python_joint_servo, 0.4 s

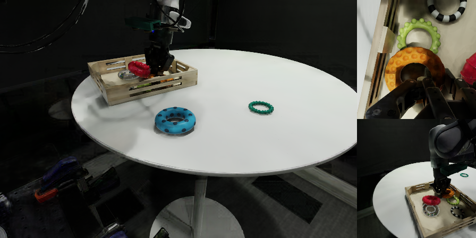R joints 22 32 0 -99 5 118 19, 553 248 21, -24 1 -97, 0 100 1, 25. Camera 166 -323 274, 55 65 -53, 75 -66 -2
arm.servo_j([0.389, 0.562, -0.005, -1.736, 0.094, 2.058, 0.340])
arm.gripper.move(0.025)

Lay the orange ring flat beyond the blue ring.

arm.servo_j([0.389, 0.543, -0.005, -1.773, 0.094, 2.099, 0.337])
arm.gripper.move(0.000)
